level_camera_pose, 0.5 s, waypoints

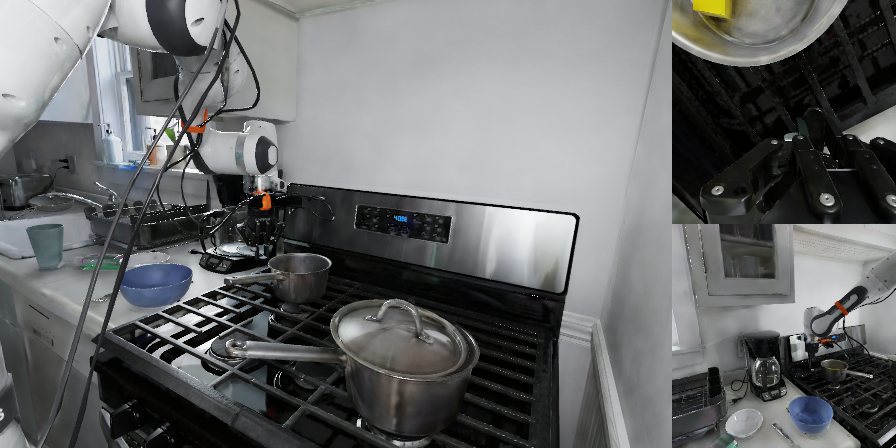R -191 298 916, 1 100 0, -88 0 -47, 22. Camera 400, 1 22 98, 100 -4 0
R452574479501600500412500453022

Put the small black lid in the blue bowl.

R411572456500600500412500453000
